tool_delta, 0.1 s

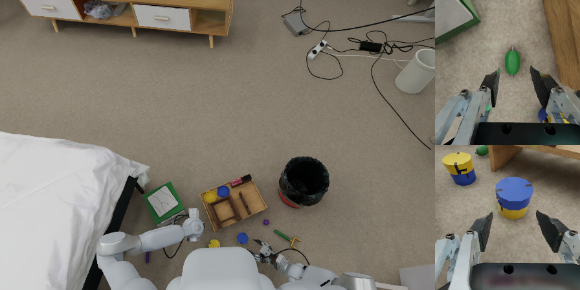R 163 1511 229, -68 50 53, 62 0 79, 62. L -137 1492 333, -2 97 26, 100 0 9, 44. Camera 1562, -1 87 50, 100 1 0

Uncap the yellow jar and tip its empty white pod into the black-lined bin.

R493502502500500500499 L500500500500500500501
